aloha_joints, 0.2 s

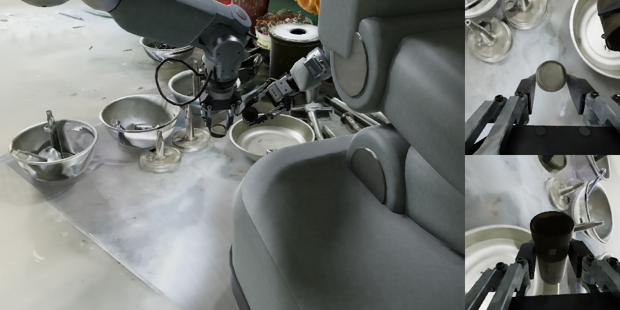R joints -36 61 -44 80 -34 7 -19, 387 98 114, 25 72 -65, 62 39 68, 36. L joints 31 -32 57 -112 -93 14 -52, 326 190 136, 37 -5 -93, -16 -99 -1, 38. Camera -673 483 730, 80 -26 -54, -31 -95 0
[0.541, -0.566, 1.000, -1.962, -1.627, 0.247, -0.901, 0.38, -0.627, 1.066, -0.767, 1.392, -0.594, 0.114, -0.329, 0.36]

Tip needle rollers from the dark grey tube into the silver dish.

[0.530, -0.522, 1.006, -1.981, -1.608, 0.274, -0.857, 0.32, -0.661, 1.090, -0.720, 1.367, -0.461, 0.126, -0.350, 0.24]
